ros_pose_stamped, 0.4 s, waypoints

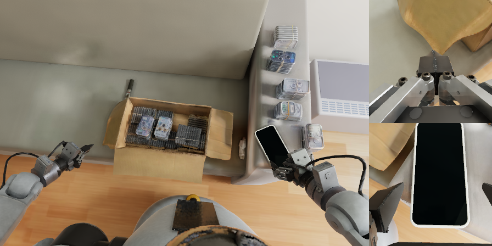R 300 -283 281, 57 20 -80, 46 -88 11, 91. L 305 435 118, 66 -39 -64, -55 -83 -7, 0. Camera 116 33 1101, 31 3 -95, 10 -100 0
right_pose: {position: {x: 0.3005, y: -0.2825, z: 0.2805}, orientation: {x: -0.917, y: -0.241, z: -0.317, w: 0.025}}
right_gripper: {position: 0.0906}
left_pose: {position: {x: 0.3048, y: 0.4352, z: 0.1180}, orientation: {x: 0.864, y: -0.276, z: 0.412, w: 0.092}}
left_gripper: {position: 0.0000}

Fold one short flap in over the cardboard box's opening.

right_pose: {position: {x: 0.3006, y: -0.2825, z: 0.2806}, orientation: {x: -0.917, y: -0.241, z: -0.318, w: 0.025}}
right_gripper: {position: 0.0919}
left_pose: {position: {x: 0.2700, y: 0.4039, z: 0.0724}, orientation: {x: 0.865, y: -0.198, z: 0.450, w: 0.102}}
